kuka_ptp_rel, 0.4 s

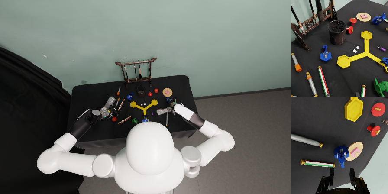R joints 53 59 -66 -111 -33 32 61, 488 -227 118, 56 3 -83, 77 36 53, 35. L joints -92 79 113 -108 -70 24 -16, 443 239 146, 47 -50 -73, -73 -69 0, 56. Camera 0 -2 1267, 44 0 -90, -5 -100 -2

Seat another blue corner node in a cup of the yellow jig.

R: PTP_REL {A1 1.85, A2 -0.16, A3 -3.30, A4 0.27, A5 -1.42, A6 -1.03, A7 -0.77}
R: GRIP(34.6)
L: PTP_REL {A1 0.11, A2 1.24, A3 0.08, A4 1.44, A5 0.37, A6 -2.47, A7 -1.62}
L: GRIP(56.1)
